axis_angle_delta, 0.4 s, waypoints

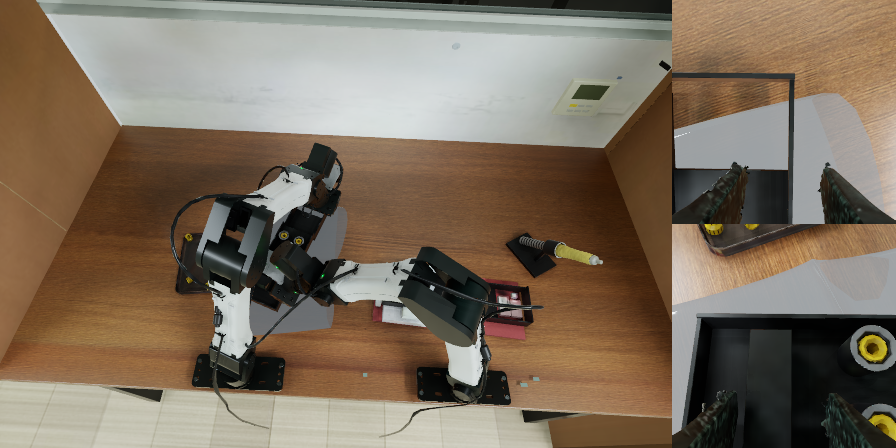R 208 195 72, 28 62 -73, 94 -34 8, 43. L 435 87 86, 42 -15 -90, -35 -94 0, 39. Camera -145 38 925, 52 1 -85, 5 -100 2

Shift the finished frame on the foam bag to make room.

right position: -0.1 0.3 -0.4; rotation: 0.50 -0.65 -0.58 0.6; gripper: 4.4
left position: -0.1 -0.1 -0.9; rotation: 0.17 0.77 0.61 0.3; gripper: 3.8
